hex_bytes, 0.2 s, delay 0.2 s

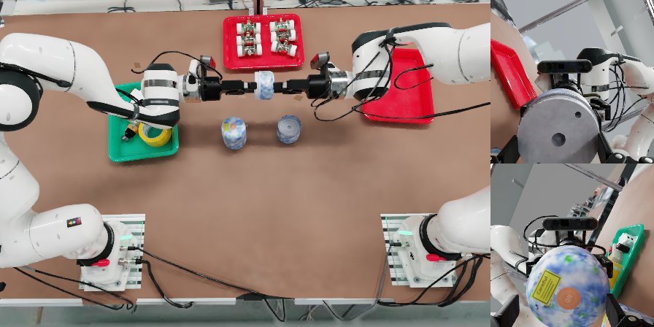R 58 810 511, -100 -1 -2, -2 91 42, 89. L 9 813 515, 100 0 1, 1 -91 -42, 81. Camera 1051, -3 95 31, 100 3 0

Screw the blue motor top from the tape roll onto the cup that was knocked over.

8007F780C8008008000007FF8038058008008008C8
